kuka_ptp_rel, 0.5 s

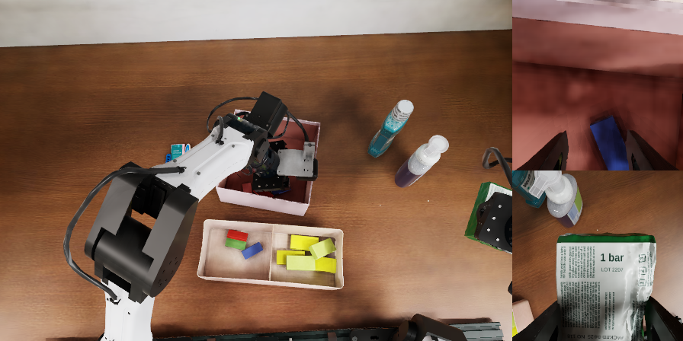R joints -22 54 71 -78 1 2, 184 -332 275, 42 -19 -89, -42 -91 0, 49. L joints -33 123 85 -38 23 62, 344 -48 39, -4 -45 -89, -99 11 -2, 38. Camera 65 22 794, 37 -1 -93, -4 -100 -1

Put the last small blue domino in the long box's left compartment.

R: GRIP(35.9)
L: PTP_REL {A1 0.03, A2 0.53, A3 -0.50, A4 0.84, A5 0.11, A6 0.22}
L: GRIP(36.8)
